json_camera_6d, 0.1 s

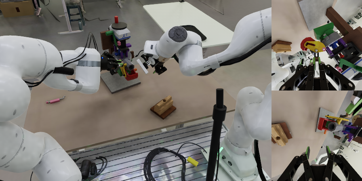R 83 -129 1058, -23 24 94, -58 -81 7, 67. L -85 -144 1038, 64 -8 76, -41 -88 25, 14. Camera 834, 0 -75 -66
{"right": {"position": [0.083, -0.129, 1.058], "rotation": [-0.780, 0.532, -0.329, -0.581, -0.811, 0.066], "gripper": 0.067}, "left": {"position": [-0.085, -0.144, 1.038], "rotation": [-0.649, 0.476, 0.594, -0.413, -0.876, 0.250], "gripper": 0.014}}

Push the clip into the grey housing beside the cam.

{"right": {"position": [0.083, -0.129, 1.058], "rotation": [-0.780, 0.532, -0.328, -0.581, -0.811, 0.067], "gripper": 0.067}, "left": {"position": [-0.085, -0.143, 1.041], "rotation": [-0.647, 0.476, 0.595, -0.414, -0.875, 0.250], "gripper": 0.000}}
